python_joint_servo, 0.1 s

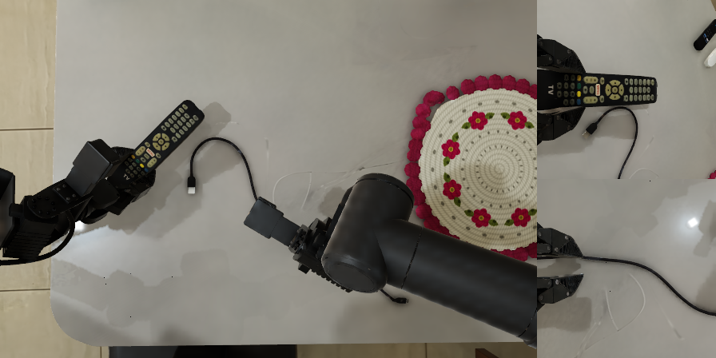R joints -84 -71 109 -134 -95 69 -27, 234 -267 48, 1 0 -100, 85 -52 1, 24. L joints -57 51 -81 -125 93 46 42, 368 42 76, 39 -39 -83, -71 -71 0, 48. Camera 305 -158 902, 4 -4 -100, -1 -100 4
right.servo_j([-1.471, -1.241, 1.905, -2.346, -1.664, 1.202, -0.465])
right.gripper.move(0.024)
left.servo_j([-0.992, 0.888, -1.405, -2.185, 1.621, 0.806, 0.728])
left.gripper.move(0.048)

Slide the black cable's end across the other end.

right.servo_j([-1.479, -1.378, 1.926, -2.430, -1.452, 1.233, -0.279])
right.gripper.move(0.065)
left.servo_j([-0.967, 0.805, -1.421, -2.154, 1.590, 0.774, 0.765])
left.gripper.move(0.004)
